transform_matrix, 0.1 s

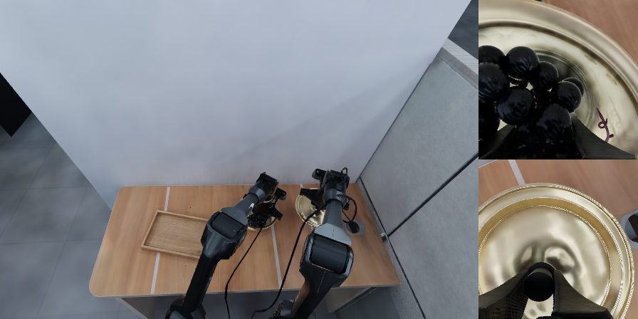R 354 -298 152, 21 -9 -97, -39 -92 0, 22. L 373 -94 37, 0 1 -100, -55 -84 -1, 33. Camera -123 29 952, 66 -3 -75, -2 -100 3
right matrix: 0.896 -0.388 0.215 0.354 -0.377 -0.922 -0.091 -0.298 0.233 0.001 -0.972 0.152; gripper: 0.022
left matrix: 0.838 -0.546 0.000 0.373 -0.546 -0.838 0.007 -0.094 -0.004 -0.005 -1.000 0.037; gripper: 0.033

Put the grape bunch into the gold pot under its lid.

right matrix: 0.896 -0.388 0.216 0.354 -0.377 -0.922 -0.092 -0.298 0.235 0.001 -0.972 0.151; gripper: 0.000
left matrix: 0.836 -0.548 -0.011 0.372 -0.548 -0.837 0.019 -0.093 -0.020 -0.009 -1.000 0.033; gripper: 0.000
